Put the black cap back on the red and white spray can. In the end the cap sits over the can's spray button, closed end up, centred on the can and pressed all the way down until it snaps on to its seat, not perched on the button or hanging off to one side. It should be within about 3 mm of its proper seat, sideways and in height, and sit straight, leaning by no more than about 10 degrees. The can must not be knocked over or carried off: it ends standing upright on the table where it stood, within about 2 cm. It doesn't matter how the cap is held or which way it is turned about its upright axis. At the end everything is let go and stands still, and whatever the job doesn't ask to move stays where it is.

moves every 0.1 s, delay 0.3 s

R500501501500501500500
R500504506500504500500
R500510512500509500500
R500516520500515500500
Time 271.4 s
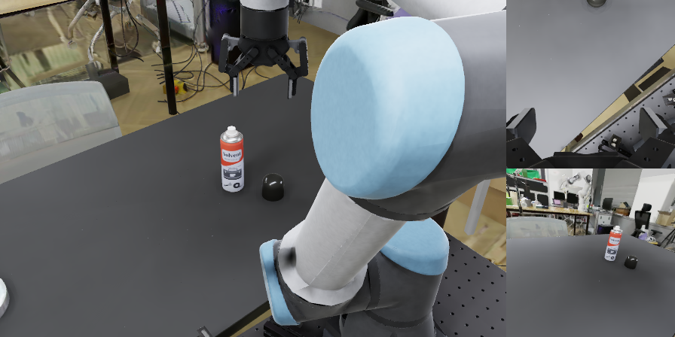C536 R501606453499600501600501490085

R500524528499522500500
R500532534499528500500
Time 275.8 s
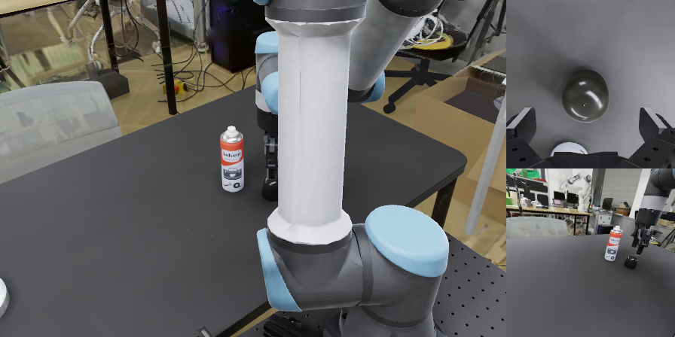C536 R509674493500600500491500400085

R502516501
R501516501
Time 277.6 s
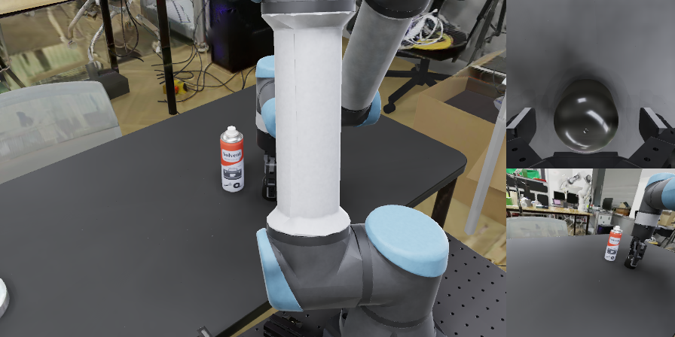C536 R509686493500600500491500400085

R501505500
R501505500
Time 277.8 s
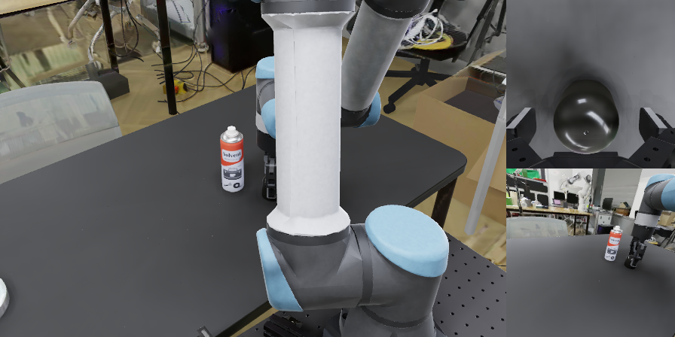C536 R509686493500600500491500400085

R501505500
R501505501
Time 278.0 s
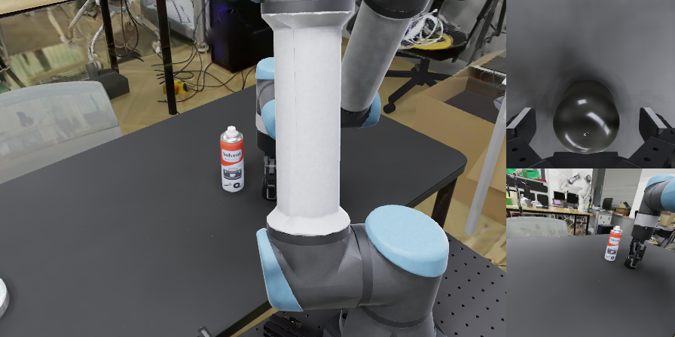C536 R509687493500600500491500400085

R501504501
R501504501500500501460
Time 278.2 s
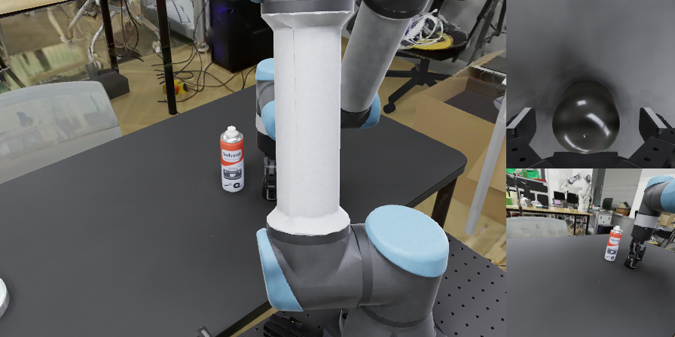C536 R509687493500600500491500400085

R501503501500500501460
R501502501500500501460
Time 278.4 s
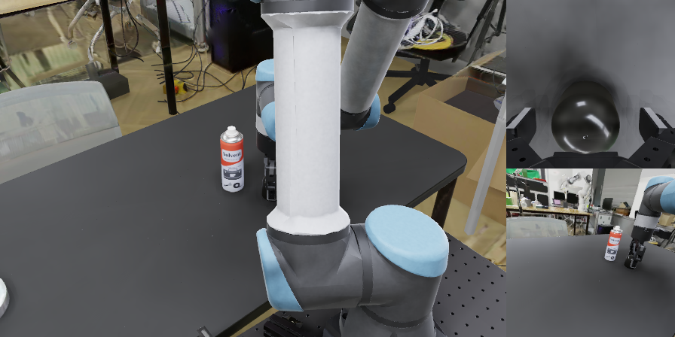C536 R509687493500600500491500400085

R502501501
R502501501500501500460
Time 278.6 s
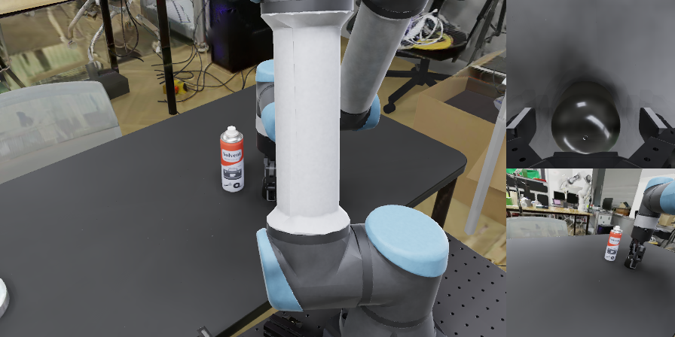C536 R509688493500600500491500400085

R502501501500501500460
R501501500500501500460
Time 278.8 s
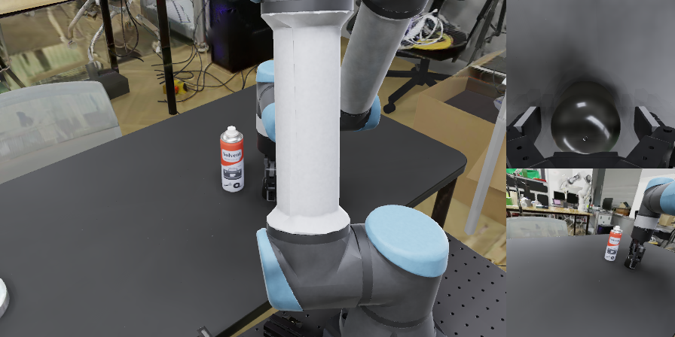C536 R509688493500600500491500400064

R501500500500501500460
R501500500500500500460
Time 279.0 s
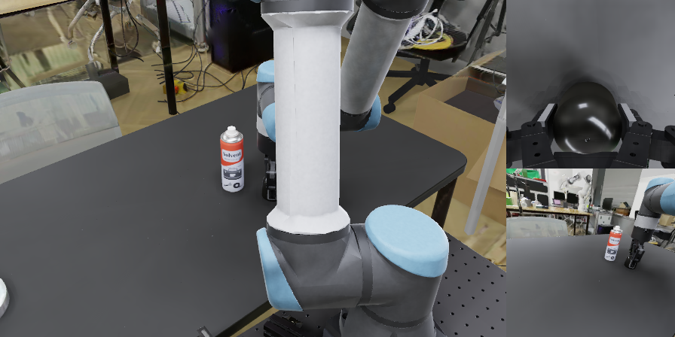C536 R509688493500600500491500400048

R501500500500500500460
hold
